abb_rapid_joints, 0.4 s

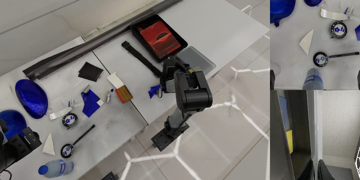R joints -32 95 26 46 55 -72, 218 -530 107, 0 -98 -22, 3 -22 98, 8. L joints 13 77 98 -85 6 11, 271 275 300, 45 0 -89, 1 -100 0, 98. Camera 9 0 810, 35 -26 -90, -60 -80 0
T_ROB_R: MoveAbsJ [-32.1,94.9,26.5,45.7,55.4,-72.2], vmax, fine, tool0;
T_ROB_R: g_MoveTo 7.6;
T_ROB_L: MoveAbsJ [13.1,76.8,98.0,-84.7,5.8,11.0], vmax, fine, tool0;
T_ROB_L: g_MoveTo 98.2;

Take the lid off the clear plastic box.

T_ROB_R: MoveAbsJ [-44.4,74.9,28.3,31.0,37.7,-81.2], vmax, fine, tool0;
T_ROB_R: g_MoveTo 0.0;
